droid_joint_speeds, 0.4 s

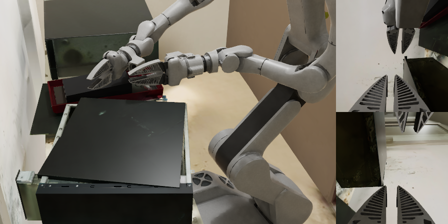R joints -52 -47 -38 -70 -47 28 -27, 531 -149 206, 77 63 3, 0 -5 100, 26. L joints 72 3 61 -96 99 57 -8, 412 -68 241, 100 -5 -1, 0 4 -100, 18. Base. Camera 824 1158 978, -33 -76 -56, -92 40 0

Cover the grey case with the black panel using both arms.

[-0.03, -0.04, 0.03, -0.07, 0.03, -0.01, 0.04, 0.77, 0.00, 0.00, 0.00, -0.01, 0.01, -0.01, -0.02, 0.85, 0.000, 0.000, 0.000]
